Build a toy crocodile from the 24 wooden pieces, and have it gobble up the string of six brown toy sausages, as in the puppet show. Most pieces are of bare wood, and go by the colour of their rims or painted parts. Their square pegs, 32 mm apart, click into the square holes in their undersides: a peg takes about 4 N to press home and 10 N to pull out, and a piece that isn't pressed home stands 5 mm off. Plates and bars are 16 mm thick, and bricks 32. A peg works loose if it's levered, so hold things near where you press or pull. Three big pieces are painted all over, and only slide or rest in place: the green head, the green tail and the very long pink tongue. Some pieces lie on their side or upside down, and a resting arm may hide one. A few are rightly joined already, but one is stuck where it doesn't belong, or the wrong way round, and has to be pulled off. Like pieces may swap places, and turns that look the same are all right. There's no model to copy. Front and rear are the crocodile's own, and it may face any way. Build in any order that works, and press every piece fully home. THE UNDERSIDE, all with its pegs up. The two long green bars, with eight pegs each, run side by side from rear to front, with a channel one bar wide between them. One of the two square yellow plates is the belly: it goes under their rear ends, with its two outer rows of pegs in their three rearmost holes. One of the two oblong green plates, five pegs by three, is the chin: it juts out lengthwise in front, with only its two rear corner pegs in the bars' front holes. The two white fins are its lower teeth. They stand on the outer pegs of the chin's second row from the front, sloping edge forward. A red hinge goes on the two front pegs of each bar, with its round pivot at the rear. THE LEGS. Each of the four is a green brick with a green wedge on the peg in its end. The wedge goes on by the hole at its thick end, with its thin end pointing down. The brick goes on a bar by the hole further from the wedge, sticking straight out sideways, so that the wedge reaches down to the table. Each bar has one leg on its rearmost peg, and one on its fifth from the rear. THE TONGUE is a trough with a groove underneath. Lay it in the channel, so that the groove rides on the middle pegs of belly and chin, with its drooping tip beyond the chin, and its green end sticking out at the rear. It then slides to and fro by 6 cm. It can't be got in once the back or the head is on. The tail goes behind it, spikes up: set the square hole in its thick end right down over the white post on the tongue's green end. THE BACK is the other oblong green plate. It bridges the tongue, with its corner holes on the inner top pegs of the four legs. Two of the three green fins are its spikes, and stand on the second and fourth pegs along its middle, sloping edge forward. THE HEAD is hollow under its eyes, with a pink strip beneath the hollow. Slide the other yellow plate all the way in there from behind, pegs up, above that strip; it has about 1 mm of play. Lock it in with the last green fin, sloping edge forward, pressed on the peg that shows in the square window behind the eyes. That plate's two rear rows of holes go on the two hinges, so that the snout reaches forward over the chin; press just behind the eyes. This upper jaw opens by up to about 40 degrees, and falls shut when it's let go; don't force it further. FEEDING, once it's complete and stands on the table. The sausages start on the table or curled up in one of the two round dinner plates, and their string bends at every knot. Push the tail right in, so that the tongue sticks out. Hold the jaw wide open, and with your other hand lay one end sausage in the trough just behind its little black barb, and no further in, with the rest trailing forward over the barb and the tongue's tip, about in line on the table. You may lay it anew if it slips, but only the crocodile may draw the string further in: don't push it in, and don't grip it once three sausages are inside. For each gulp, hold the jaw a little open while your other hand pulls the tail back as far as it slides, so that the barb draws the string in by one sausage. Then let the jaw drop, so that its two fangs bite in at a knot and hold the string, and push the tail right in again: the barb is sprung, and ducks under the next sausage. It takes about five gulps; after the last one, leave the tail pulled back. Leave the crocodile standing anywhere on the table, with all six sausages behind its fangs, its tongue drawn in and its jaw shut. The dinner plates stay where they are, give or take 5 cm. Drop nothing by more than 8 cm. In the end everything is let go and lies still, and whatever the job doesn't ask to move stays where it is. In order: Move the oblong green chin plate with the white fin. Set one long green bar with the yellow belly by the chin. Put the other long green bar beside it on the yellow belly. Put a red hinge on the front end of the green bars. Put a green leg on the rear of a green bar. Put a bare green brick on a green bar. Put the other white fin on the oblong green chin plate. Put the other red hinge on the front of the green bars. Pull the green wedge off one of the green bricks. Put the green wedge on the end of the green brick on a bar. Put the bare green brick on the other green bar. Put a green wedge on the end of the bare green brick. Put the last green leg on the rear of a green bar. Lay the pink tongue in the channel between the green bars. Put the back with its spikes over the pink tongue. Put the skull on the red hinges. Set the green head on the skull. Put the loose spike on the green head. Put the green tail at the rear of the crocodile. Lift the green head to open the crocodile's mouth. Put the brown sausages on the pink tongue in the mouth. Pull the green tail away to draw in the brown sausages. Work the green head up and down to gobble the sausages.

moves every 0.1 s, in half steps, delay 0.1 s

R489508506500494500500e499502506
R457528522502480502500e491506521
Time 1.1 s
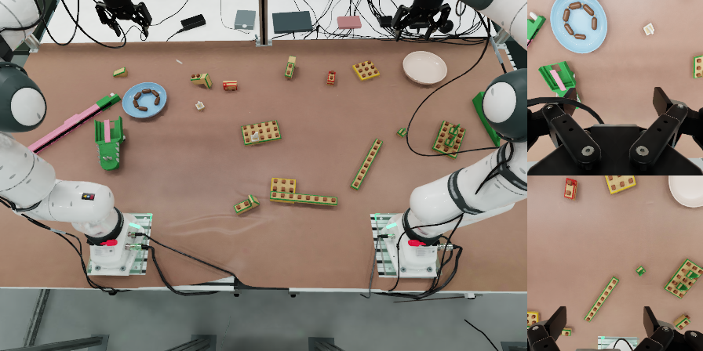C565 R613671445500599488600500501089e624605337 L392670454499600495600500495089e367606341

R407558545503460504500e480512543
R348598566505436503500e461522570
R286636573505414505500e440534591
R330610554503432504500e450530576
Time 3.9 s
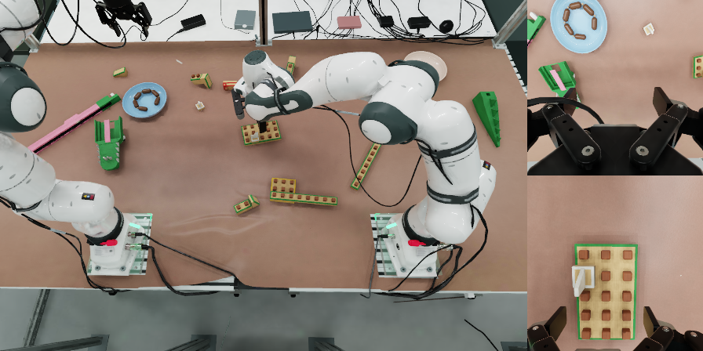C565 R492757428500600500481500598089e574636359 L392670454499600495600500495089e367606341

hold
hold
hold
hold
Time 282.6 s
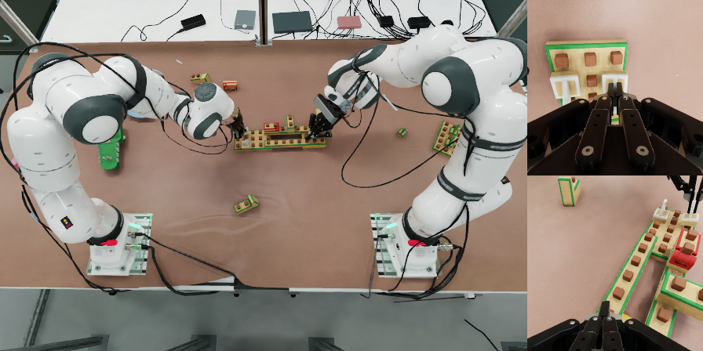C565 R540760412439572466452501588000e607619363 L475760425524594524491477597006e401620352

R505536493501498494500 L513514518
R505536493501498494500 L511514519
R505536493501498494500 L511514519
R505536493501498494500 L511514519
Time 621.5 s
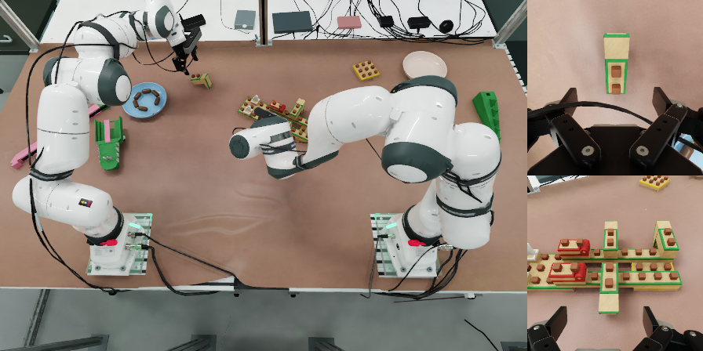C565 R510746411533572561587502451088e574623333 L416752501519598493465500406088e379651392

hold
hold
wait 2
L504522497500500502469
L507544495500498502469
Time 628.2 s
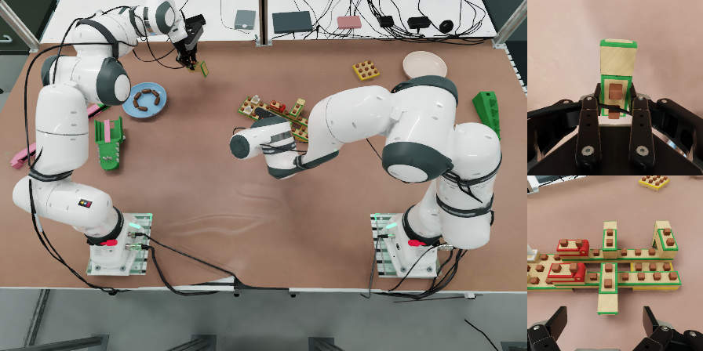C565 R510746412533572561587501451088e574623333 L418747500518598493465500406032e380649390

R526498512484494488500e510494513
R530498512480494487500e512494516
R534496511478494485500e515492518
R538494511476494485500e517492520
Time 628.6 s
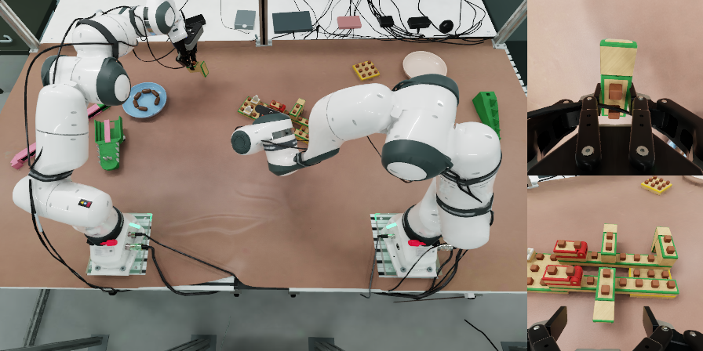C565 R513746414535573559589494454088e575623334 L418747500518598493465500406032e380649390

R540494510473494484500e519490522
R544492508471492482500e521490521
R546492508467492482500e521490523
R547492505465490483500e523490523
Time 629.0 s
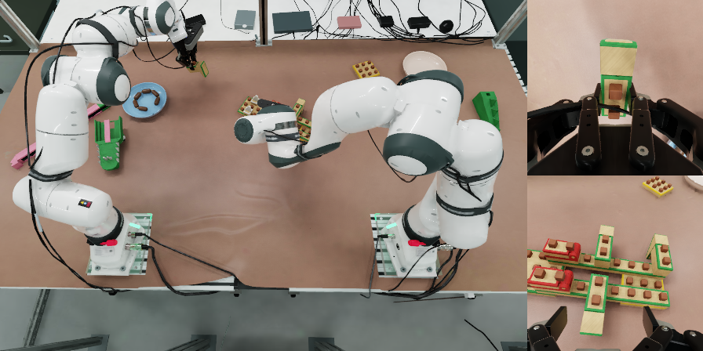C565 R518745417538576552590483459088e577622337 L418747500518598493465500406032e380649390

R547492503463490483500e526490525
R549490503463488483500e526490525
R549490501461486483500e526490525
R549490501458484486500e528490524
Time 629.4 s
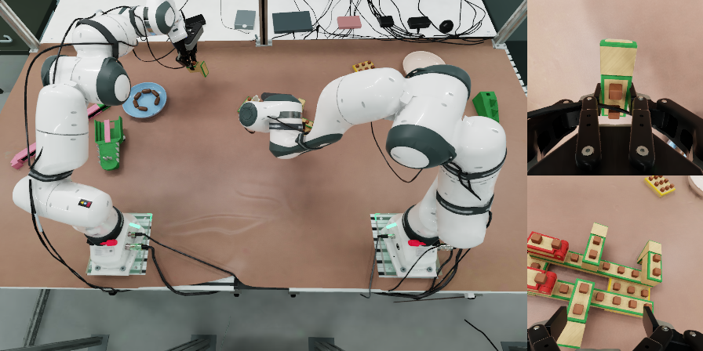C565 R525744420542580543590470469088e580621339 L418747500518598493465500406032e380649390

R548490499456482486500e528490526
R548490499454482488500e530490526
R546488499454480490500e530490526
R544486498452478493500e532490524
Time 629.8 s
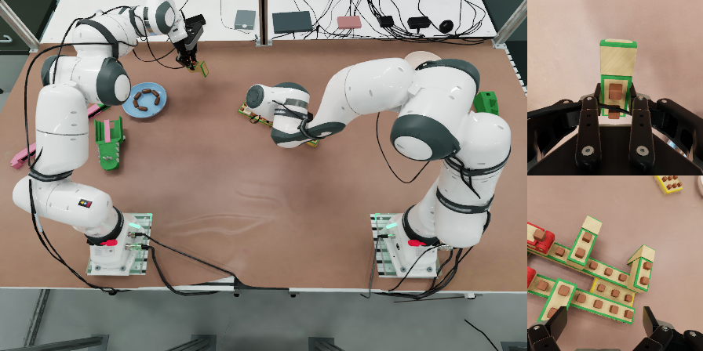C565 R533744422544584531590459484088e583619342 L418747500518598493465500406032e380649390

R542486496451476495500e532490524
R542484494451476499500e534490523
R540484494450474501500e534490523
R538482495450472505500e533490522
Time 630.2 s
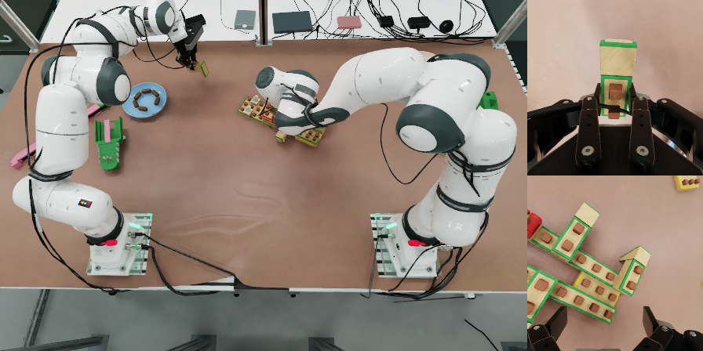C565 R540742423543589518590456505088e587618345 L418747500518598493465500406032e380649390

R535480493450470507500e535490521
R533478491451470511500e535490519
R529476490449468513500e535490519
R527476490450466517500e535490517
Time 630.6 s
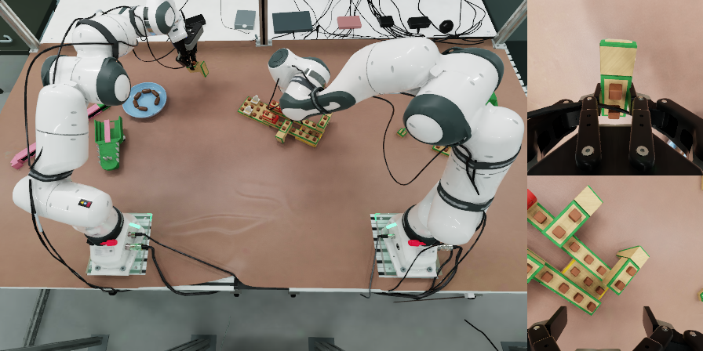C565 R546740424538592504588462528088e592616348 L418747500518598493465500406032e380649390

R523474491452466521500e535492517
R521472491455464525500e534492515
R517470492455464527500e536492515
R515466492458462530500e536492513
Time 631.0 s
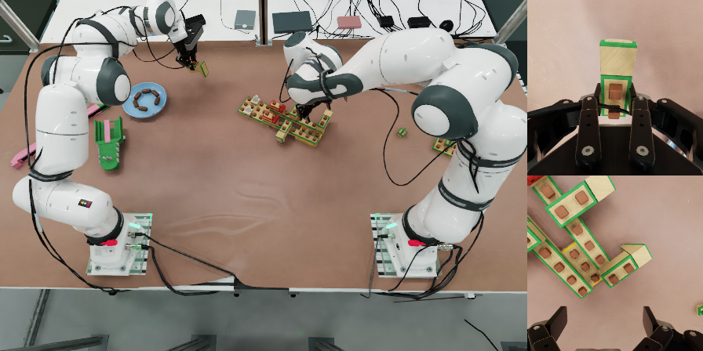C565 R552738424530595490584479549088e597615350 L418747500518598493465500406032e380649390

R511464492460462532500e536492511
R509462495463460536500e536492511
R507460495465460539500e534492509
R503460495467460541500e533492507
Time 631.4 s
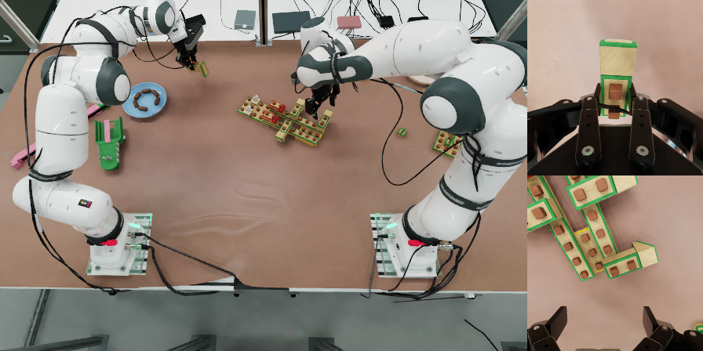C565 R555734425518596479574501567088e601614351 L418746500518598493465500406032e380649390

R502456498472460544500e533492505
R500454498474460546500e533492505
R498452500478460548500e533492503
R496450501481460549500e533492503
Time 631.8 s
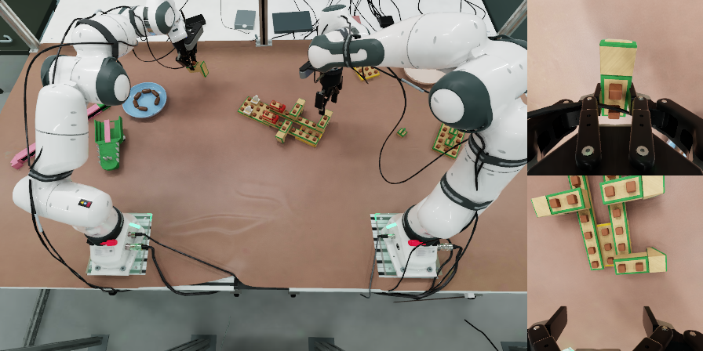C565 R558730426504595470557523579088e606612351 L418746500518598493465500406032e380649390

R496448503485460549500e533494501
R495446505489460550500e531494502
R493444507491460552500e530494500
R493444507495462551500e528494500
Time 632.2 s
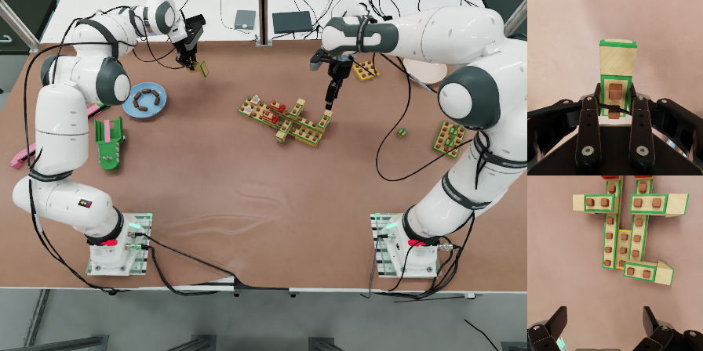C565 R559724427489593464534537586088e610611351 L418746500518598493465500406032e380649390

R493442509497462551500e526494498
R493442509499464551500e526494498
R492440511503464550500e524496499
R492440513505466550500e524496497
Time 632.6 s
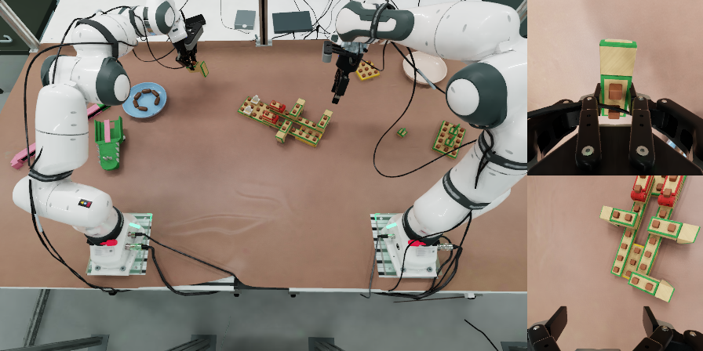C565 R560718429476589462509541591088e614610350 L418746500518598493465500406032e380649390

R492440513507468550500e524496497
R492440513509468547500e522496497
R492440513511470547500e520496495
R492440513512470545500e520496495
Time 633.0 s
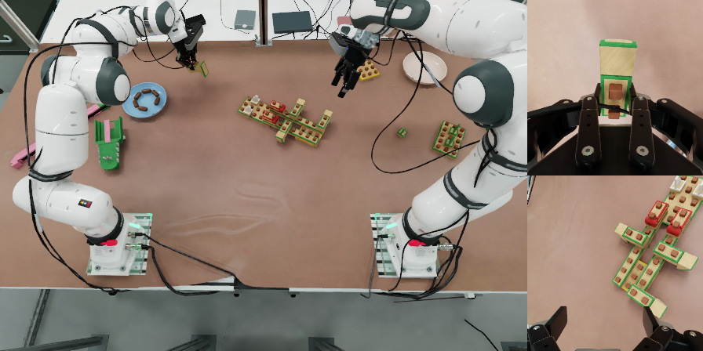C565 R561712431463585462487536592088e617609349 L418746500518598493465500406032e380649390

R492440515514472542500e518496495
R494442515514474540500e518496495
R494442515516476540500e516496496
R494444513516478538500e516498496
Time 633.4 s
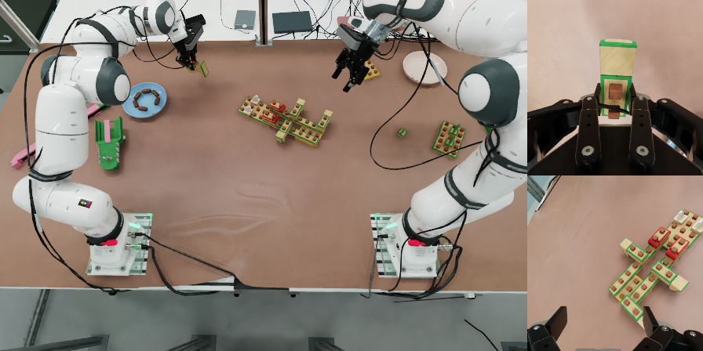C565 R562706434454581463470525592088e619609348 L418746500518598493465500406032e380649390

R494446513515480534500e514498496
R493450511515482532500e512498496
R493452511514482530500e512498496
R493454509512484529500e510498499
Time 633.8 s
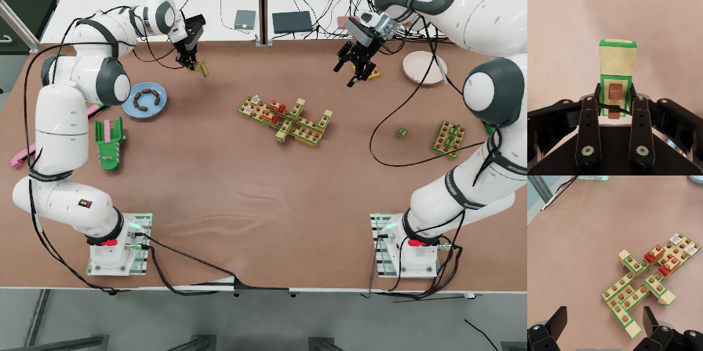C565 R563701436447578466460513591088e621608347 L418746500518598493465500406032e380649390

R493456509512486527500e510500499
R493460509509488523500e508500501
R491462507509490521500e506500501
R491466505507490519500e506500501
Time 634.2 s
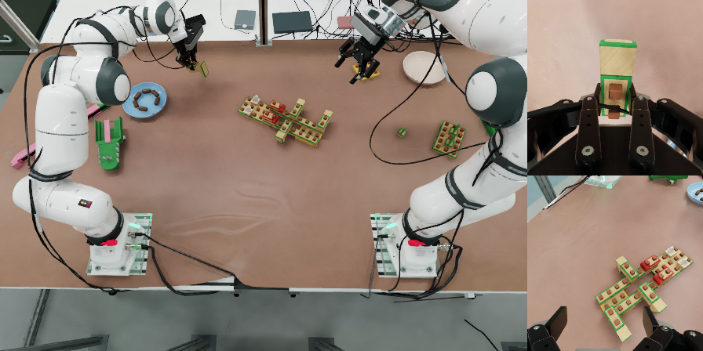C565 R564699437443575467455505589088e622608346 L418746500518598493465500406032e380649390

R488470504504492516500e504500501
R488474504502494514500e505500503
R488474504502496512500
R488476504502496512500
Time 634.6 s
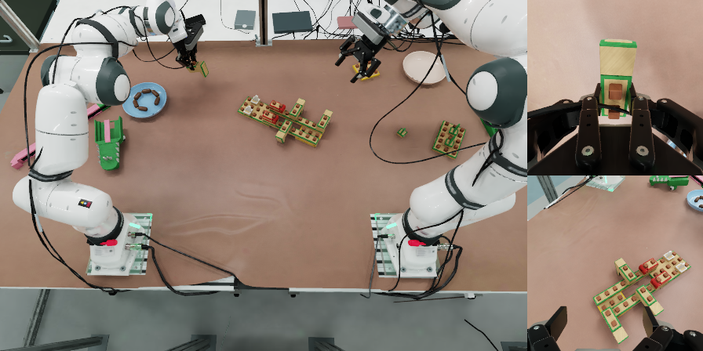C565 R564698437442575467453503588088e622608346 L418746500518598493465500406032e380649390

R490476503502496512500
R492480503501498508500
R496486503
R496494503
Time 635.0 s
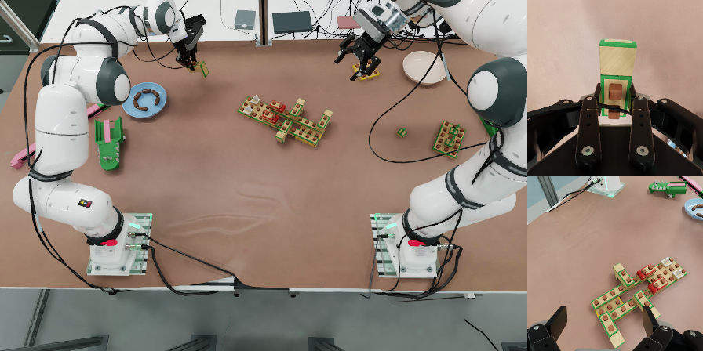C565 R563695437439572467452500588088e622608346 L418746500518598493465500406032e380649390

hold
hold
hold
hold
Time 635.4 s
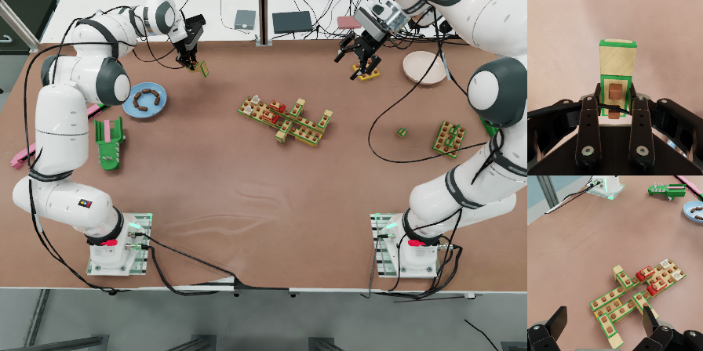C565 R563695437439572467452500588088e622608347 L418746500518598493465500406032e380649390

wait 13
R500532500
R500562500
R500588502
R498574502
R494576503
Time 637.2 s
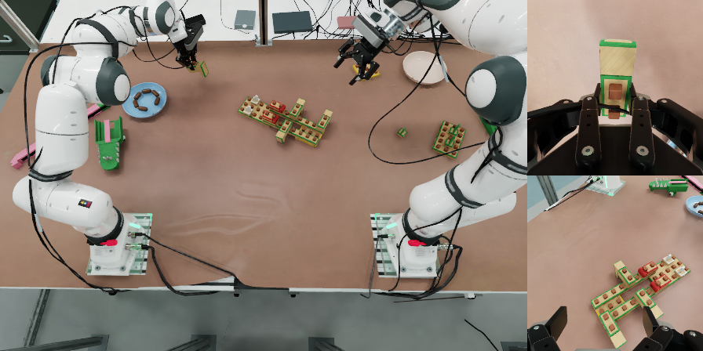C565 R564704437440572466453502588088e622609349 L418746500518598493465500406032e380649390

R493576505
R491584505
R490594503
R490598503
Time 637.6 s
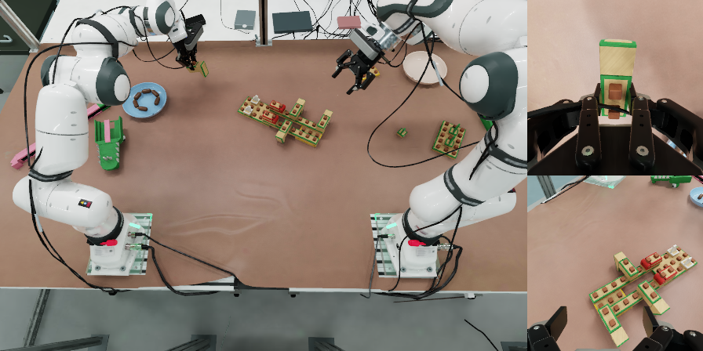C565 R564716437440572466453502588088e621611354 L418746500518598493465500406032e380649390

R490594503
R490570503
R491558505
R489546506
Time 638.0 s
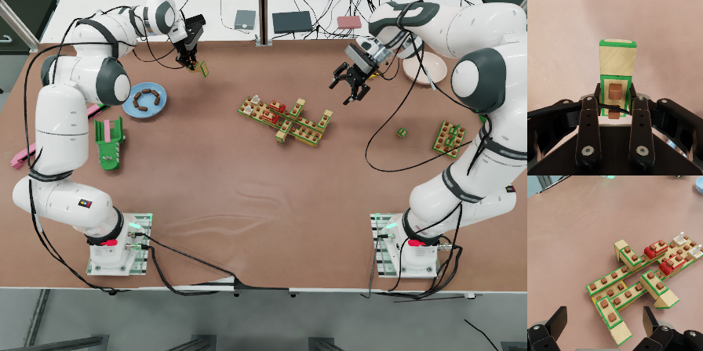C565 R564729437440572465453503588088e621614359 L418746500518598493465500406032e380649390

R489540506
R490536503
R490532503
R490528503
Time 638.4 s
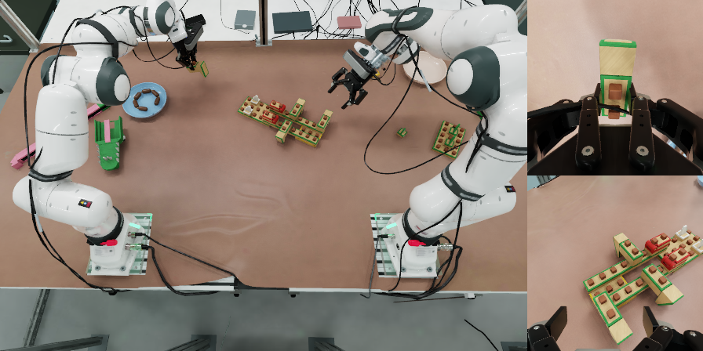C565 R564735437439572466453502588088e620616362 L418746500518598493465500406032e380649390

R490524503
R490522503
R490522503
R490522503
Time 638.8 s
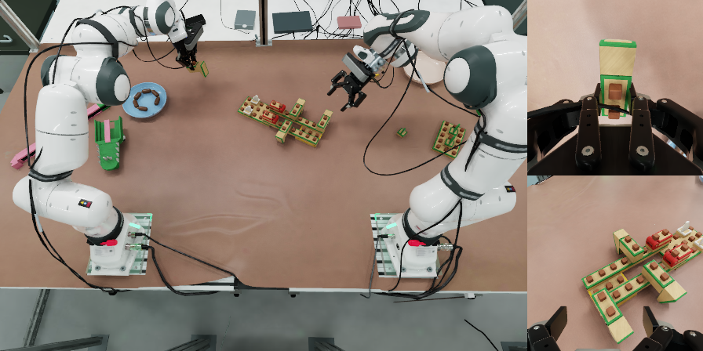C565 R564738437439572466453502588088e620617364 L418746500518598493465500406032e380649390

R490516503
R490510503
R490506503
R490502503
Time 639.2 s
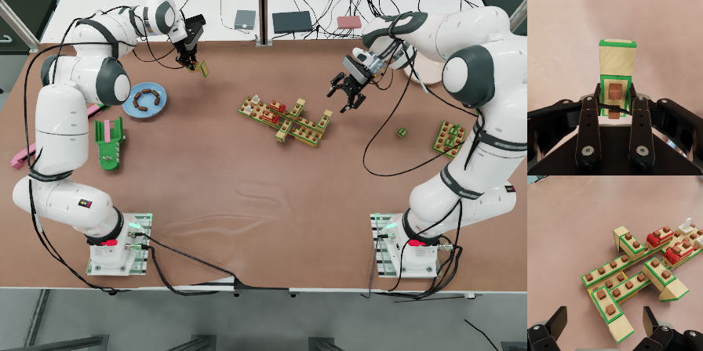C565 R564740437439572466453502588088e620618365 L418746500518598493465500406032e380649390

R492502501
R494502499
hold
hold
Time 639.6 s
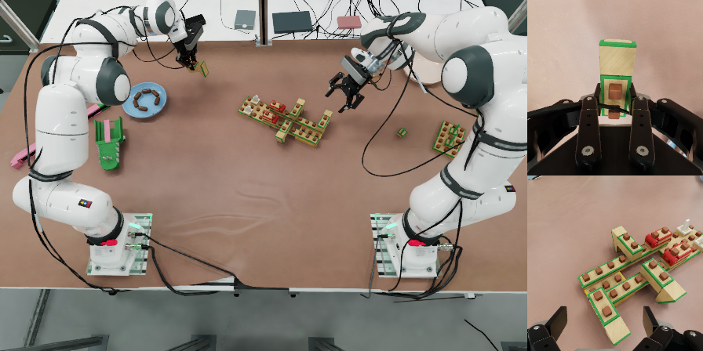C565 R562740437439572467452500588088e619618364 L418746500518598493465500406032e380649390

hold
hold
R502496500
R502496500
R502496500
R502496500
R502496500
R502496500
R502496500
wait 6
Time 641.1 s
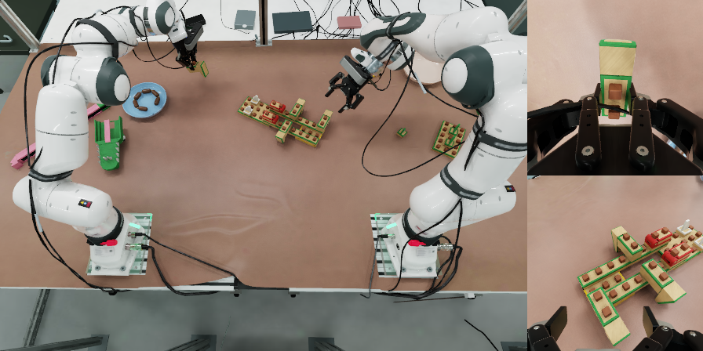C565 R562740437439572467452500588088e619617364 L418746500518598493465500406032e381649390

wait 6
L522500497500506498490e506504501
L578496483504524497490e526506496
L662492459508552497490e555510488
L754484425513580494490e586514478
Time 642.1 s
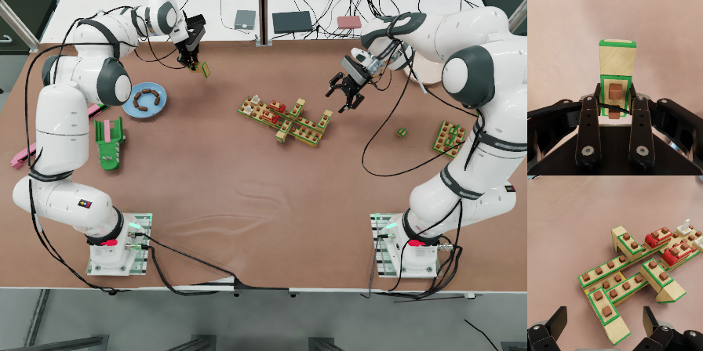C565 R563740437439572467452500588088e619617364 L425746497518598492456501410032e384649389

L712486440512566496490e572514482
L750482412518580495490e587518471
L782478377521602493490e598522462
L713484405517580494490e571522474
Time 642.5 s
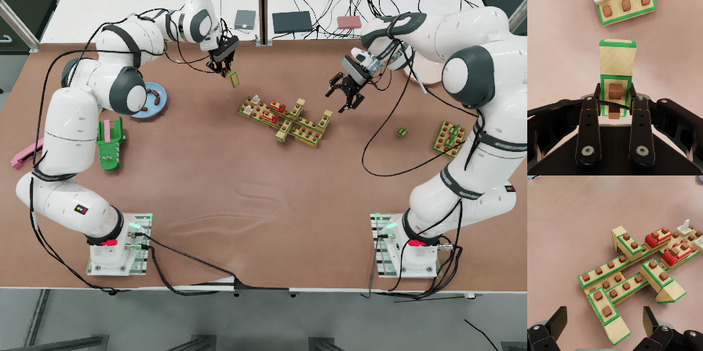C565 R563740437439572467452500588088e619617364 L466744482518598492422509438032e397649384

L751478361519592493490e585526460
L772474322521608491490e593528446
L703478364517584492490e569526462
L718474330519588489490e577528447
